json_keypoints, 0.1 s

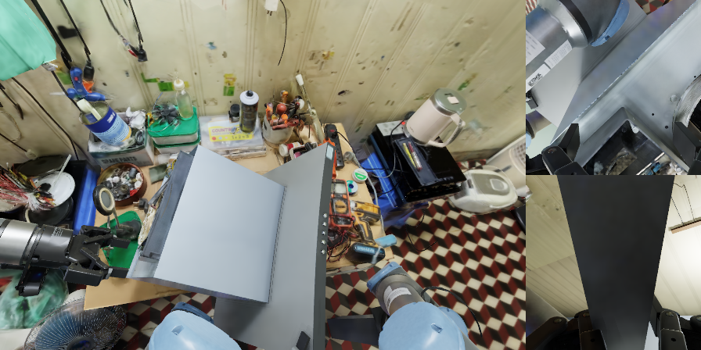R 62 16 370, 78 -50 37, 26 80 54, 45. L 283 377 351, -17 -83 -53, 81 18 -55, 87. Camera 122 165 979, 46 -16 -87, -17 -98 9
{"right": {"points": [-32.3, 76.1, 326.0, 53.2, -10.0, 353.0, 70.0, 42.2, 387.8]}, "left": {"points": [303.8, 476.6, 414.9, 326.4, 386.9, 321.6, 239.3, 367.2, 381.0]}}

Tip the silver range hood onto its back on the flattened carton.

{"right": {"points": [-31.5, 79.7, 328.3, 59.1, 8.7, 365.1, 66.6, 31.5, 379.9]}, "left": {"points": [302.6, 476.4, 410.1, 326.2, 386.1, 317.6, 238.9, 366.3, 376.7]}}
